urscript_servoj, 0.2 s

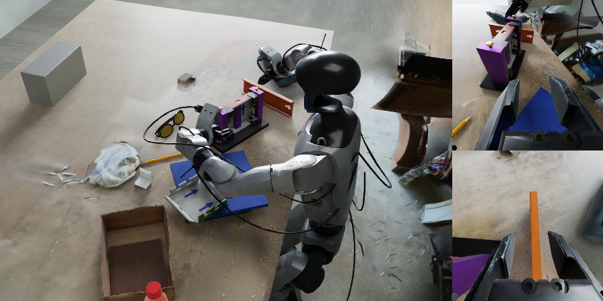R joints -24 -84 19 35 85 41 9, 302 -451 108, 65 -22 -73, -35 -94 -3, 42. L joints -78 30 -62 34 -53 12 -69, 302 -79 155, -26 -89 -37, -96 25 9, 36. Camera -112 938 1047, 28 -70 -66, -93 -38 0
servoj([-0.4143, -1.4642, 0.3297, 0.6055, 1.4836, 0.7088, 0.1590]) # right
rq_move(126) # right
servoj([-1.3674, 0.5215, -1.0827, 0.6016, -0.9322, 0.2033, -1.2087]) # left
rq_move(142) # left

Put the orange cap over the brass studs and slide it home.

servoj([-0.6834, -1.4295, 0.5144, 0.7947, 1.2590, 0.9497, 0.3587]) # right
rq_move(124) # right
rq_move(143) # left
